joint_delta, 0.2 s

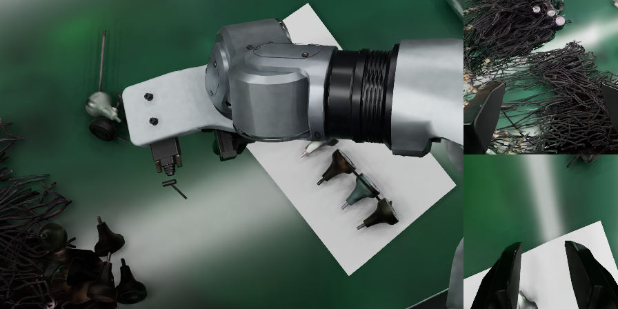R joints -90 -46 83 -2 44 57 42, 265 -82 48, -4 16 -99, 99 -12 -6, 33. L joints -5 49 55 -42 1 85 -83, 221 288 191, 77 -29 -57, -34 -94 2, 82. Camera 150 -43 717, 13 -6 -99, -30 -95 2

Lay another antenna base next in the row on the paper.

R498582422605575610442501
